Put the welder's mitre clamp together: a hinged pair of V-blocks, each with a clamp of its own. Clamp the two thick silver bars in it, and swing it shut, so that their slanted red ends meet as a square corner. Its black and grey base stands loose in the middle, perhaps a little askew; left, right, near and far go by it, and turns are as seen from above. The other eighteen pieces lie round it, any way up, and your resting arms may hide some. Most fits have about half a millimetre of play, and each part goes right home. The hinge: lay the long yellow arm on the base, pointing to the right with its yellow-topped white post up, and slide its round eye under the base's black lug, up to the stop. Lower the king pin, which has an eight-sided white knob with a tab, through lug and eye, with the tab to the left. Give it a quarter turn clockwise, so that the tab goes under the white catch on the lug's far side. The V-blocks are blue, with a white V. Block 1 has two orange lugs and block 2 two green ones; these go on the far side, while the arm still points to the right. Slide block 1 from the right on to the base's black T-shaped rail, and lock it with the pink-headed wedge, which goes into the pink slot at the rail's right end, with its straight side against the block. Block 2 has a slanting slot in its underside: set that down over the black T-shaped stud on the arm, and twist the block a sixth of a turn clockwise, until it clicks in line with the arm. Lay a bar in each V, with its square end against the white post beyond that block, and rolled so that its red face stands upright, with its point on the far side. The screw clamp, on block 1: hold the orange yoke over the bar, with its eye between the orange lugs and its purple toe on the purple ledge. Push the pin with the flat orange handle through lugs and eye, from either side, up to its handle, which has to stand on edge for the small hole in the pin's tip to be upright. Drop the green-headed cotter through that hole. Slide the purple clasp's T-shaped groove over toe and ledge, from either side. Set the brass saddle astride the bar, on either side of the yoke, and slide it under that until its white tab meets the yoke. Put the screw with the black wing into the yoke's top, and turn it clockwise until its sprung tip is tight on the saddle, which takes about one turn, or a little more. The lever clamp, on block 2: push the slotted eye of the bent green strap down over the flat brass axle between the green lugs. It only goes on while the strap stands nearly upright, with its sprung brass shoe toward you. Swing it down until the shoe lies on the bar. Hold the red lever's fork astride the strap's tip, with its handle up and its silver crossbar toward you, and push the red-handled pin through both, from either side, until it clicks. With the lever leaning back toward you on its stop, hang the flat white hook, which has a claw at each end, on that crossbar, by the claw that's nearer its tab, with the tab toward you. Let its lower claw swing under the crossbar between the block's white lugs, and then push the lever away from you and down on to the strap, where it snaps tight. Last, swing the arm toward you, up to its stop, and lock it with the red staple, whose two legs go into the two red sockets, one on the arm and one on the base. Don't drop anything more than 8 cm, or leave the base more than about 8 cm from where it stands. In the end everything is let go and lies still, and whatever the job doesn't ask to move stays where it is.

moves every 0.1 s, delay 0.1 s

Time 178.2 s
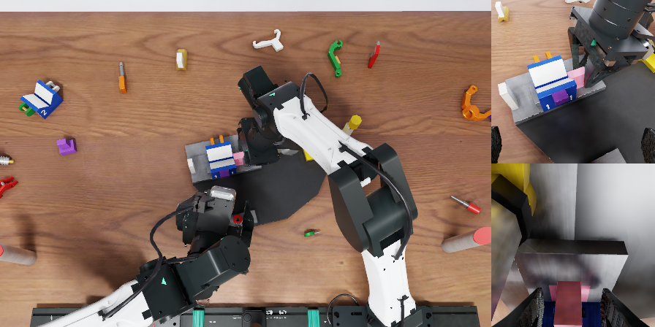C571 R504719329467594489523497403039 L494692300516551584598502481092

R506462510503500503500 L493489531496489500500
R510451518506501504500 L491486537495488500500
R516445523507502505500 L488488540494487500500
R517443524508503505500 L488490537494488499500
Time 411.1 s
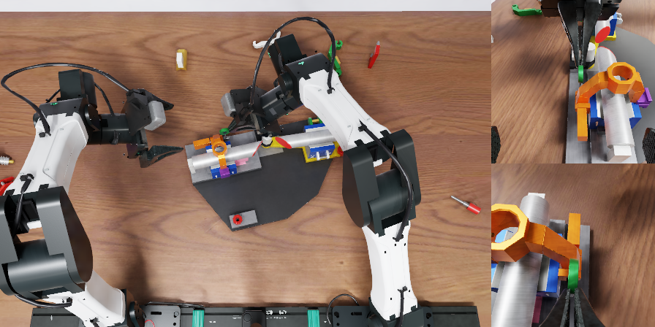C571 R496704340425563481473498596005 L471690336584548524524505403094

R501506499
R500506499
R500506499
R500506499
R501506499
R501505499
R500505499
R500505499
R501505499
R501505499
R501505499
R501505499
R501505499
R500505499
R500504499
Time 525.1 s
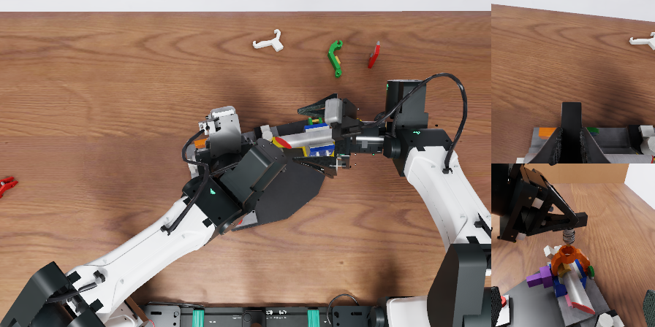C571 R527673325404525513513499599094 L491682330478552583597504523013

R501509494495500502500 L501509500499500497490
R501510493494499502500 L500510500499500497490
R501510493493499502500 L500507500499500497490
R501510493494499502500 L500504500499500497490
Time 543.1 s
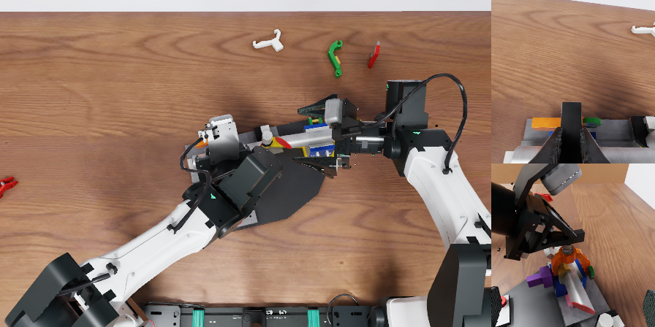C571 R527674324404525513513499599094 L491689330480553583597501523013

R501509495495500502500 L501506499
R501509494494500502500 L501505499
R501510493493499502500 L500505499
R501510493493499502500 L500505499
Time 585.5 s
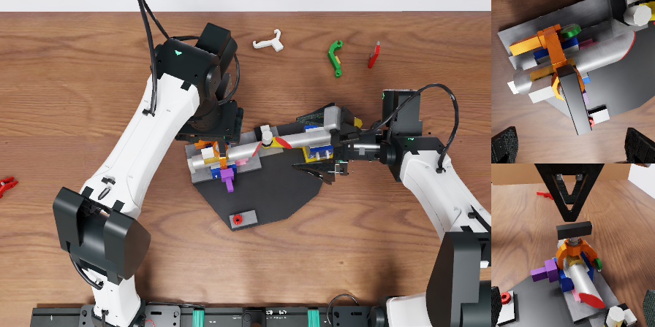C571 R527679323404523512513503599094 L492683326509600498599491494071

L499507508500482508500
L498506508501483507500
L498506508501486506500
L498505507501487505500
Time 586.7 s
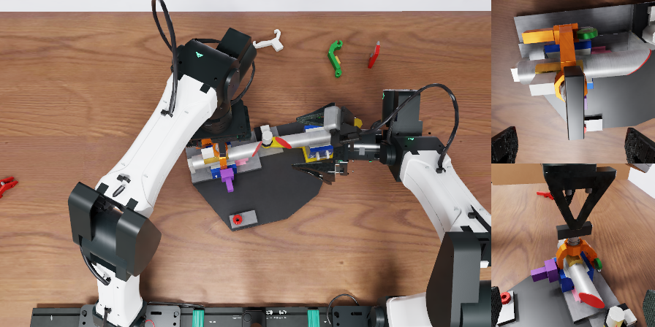C571 R527679323404523512513503599094 L492684326500600499599500512071

L498504507501497501500
L498504506500497501500
L498504506500497501500
L498504507501497501500
L498504507501497501500
L498504507501497501500
L498504507501497501500
L498504507500497501500
L498504505
L498503505
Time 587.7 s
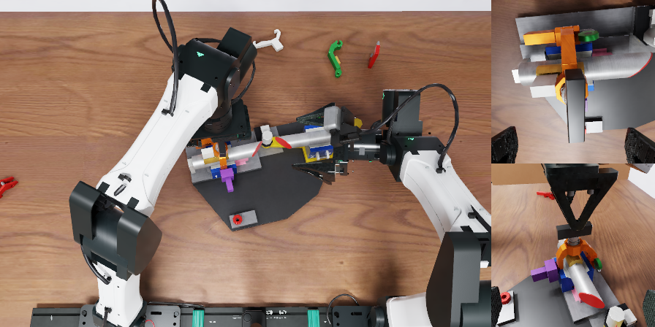C571 R527679323404523512513503599094 L492685327499600499599501513071

L498501504
L498501504
L498501504
L498501504
L498501504
L498501504
L498501504
L498504504501498500460
L498507503501498500460
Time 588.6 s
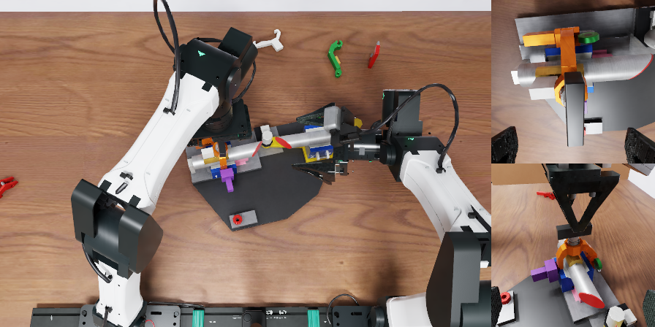C571 R527679323404523512513503599094 L492685327499600499599501514050

L498510501500499500480
L497513499
L496509498
L496509498
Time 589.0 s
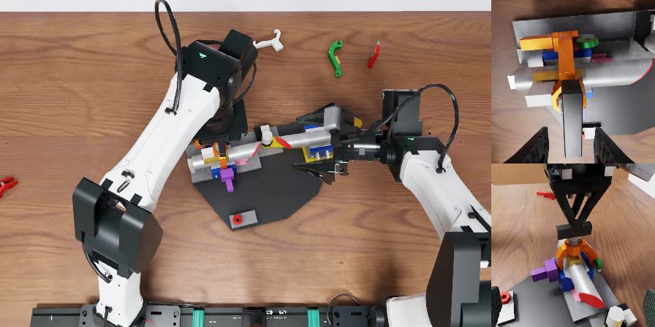C571 R527679323404523512513503599094 L492687328499600499599501514031

L497509499
L496508498
L496507498
L497508498
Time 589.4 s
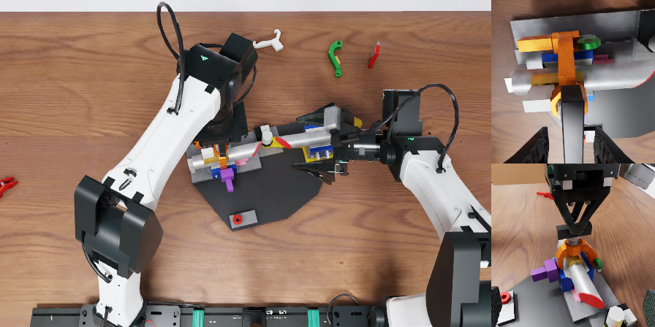C571 R527679323404523512513503599094 L492690328499600499599501514031

L497506498
L496503498
L497501498
L497501498
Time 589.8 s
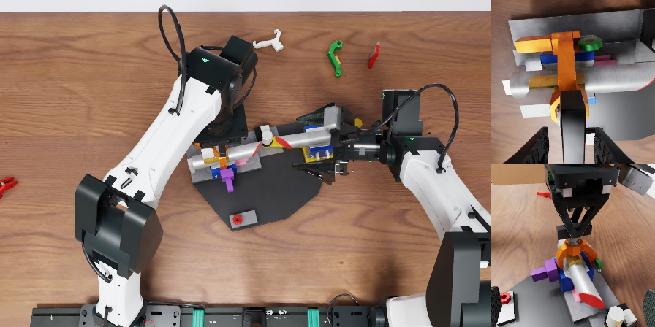C571 R527679323404523512513503599094 L492691328499600499599501514031

L497501498
L497501498
L497500498
L497500498
L497498499
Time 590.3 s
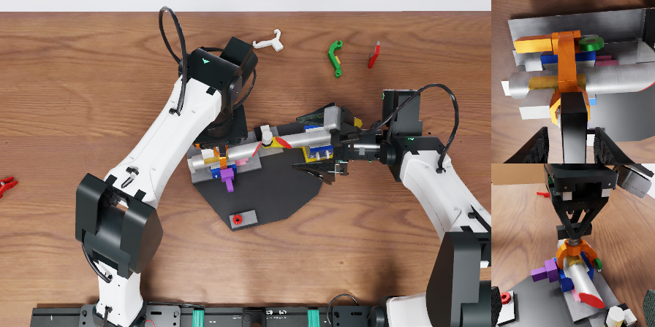C571 R527679323404523512513503599094 L492692327499600498599502514031

L497497500
L498497500
L498497499
L498497499
L498497499
L498497499
L498497500
L498496500
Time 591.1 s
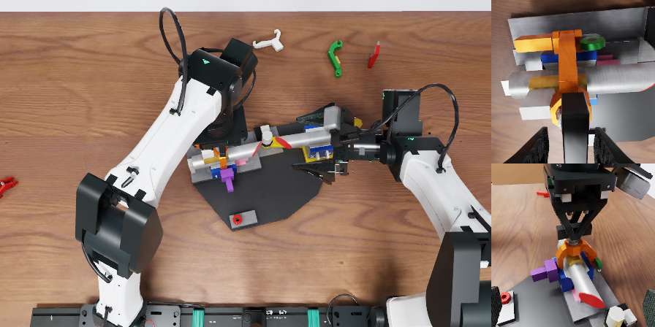C571 R527679323404523512513503599094 L492693327498600498599502514031

L499496500
L499495499
L499495499
L499495500
L500496500
L500496500
L500496500
L499496500
L499496500
L500496499
L500497499
L500497500
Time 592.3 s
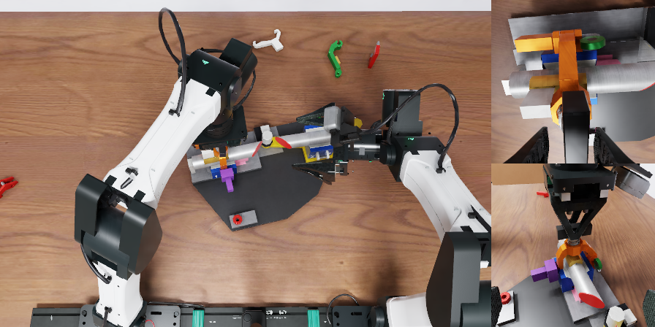C571 R527679323404523512513503599094 L492692327499600498599501514031

L499497500
L499496501501498500500
L499496502502497500500
L499496502502497500469
L499496502501498500469
L499496502501499499489
L500496502501499499488
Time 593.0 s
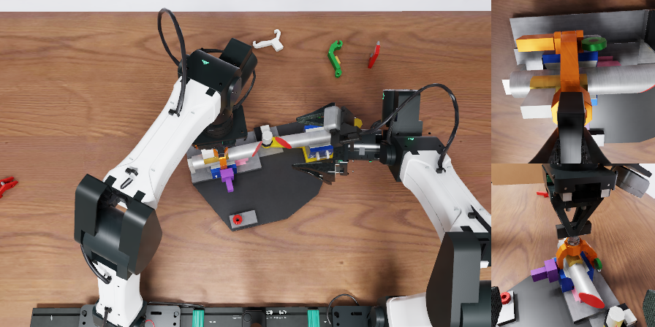C571 R527679323404523512513503599094 L492692327499600499599502516013

L500496501501499499488
L500496501501521500490
L500496501501543500490
L500497501501562500490
L501497501501571500490
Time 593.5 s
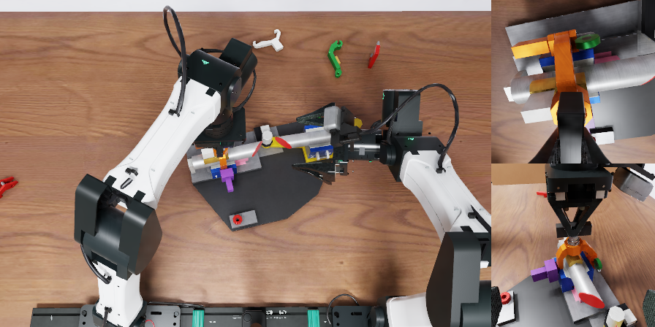C571 R527679323404523512513503599094 L492692327498600499599501488013

L501497501501576500490
L501498500501578500490
L501498500501579500490
L501498500501580500490
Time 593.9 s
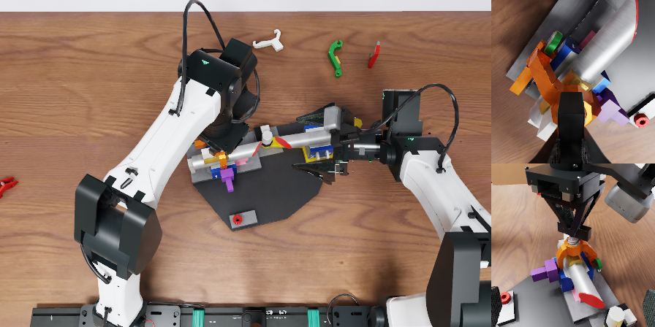C571 R527679323404523512513503599094 L492692327498600500567501426013

L501498500501580500490
L501498499500580500490
L501497499500580500490
L500497499501580499490
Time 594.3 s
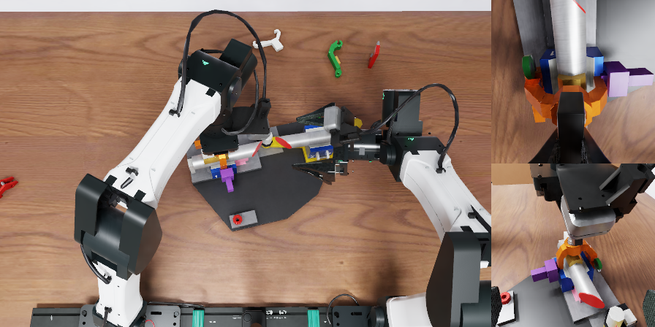C571 R527679323404523512513503599094 L491693327498600500498500400013

L500498499501580499490
L501497499501581499490
L501497498500559499490
L501497498500537499490
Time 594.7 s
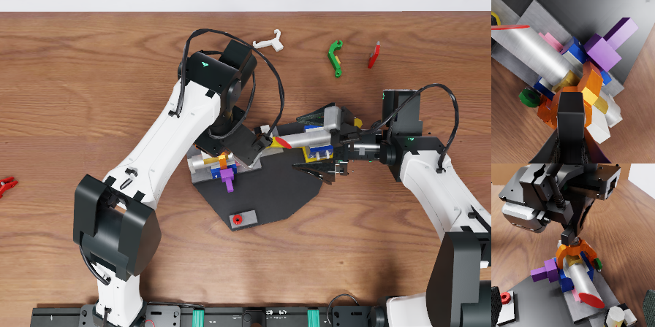C571 R527679323404523512513503599094 L491693327499600501438500422013

L502497498500519499490
L502497498500511499490
L501496498500507499490
L501496499500504499490
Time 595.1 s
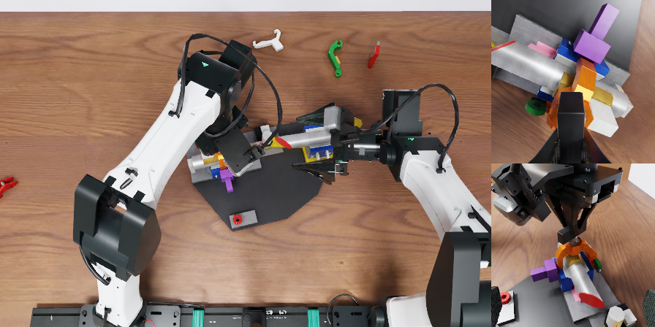C571 R527679323404523512513503599094 L491693327499600500422499437013

L500497499500503499490
L501497499500503499490
L501497499500503499490
L501497499
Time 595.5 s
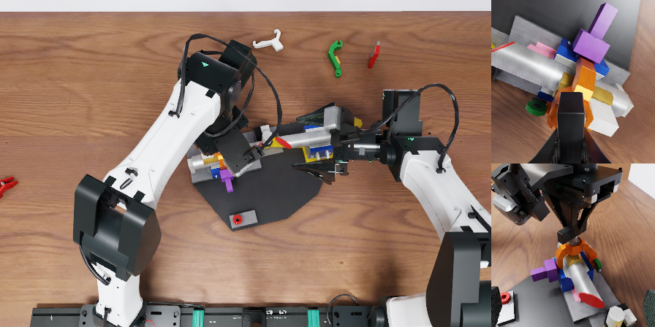C571 R527679323404523512513503599094 L491693327499600500422499437013

L500497499
L500497499
L501497499
L501497498
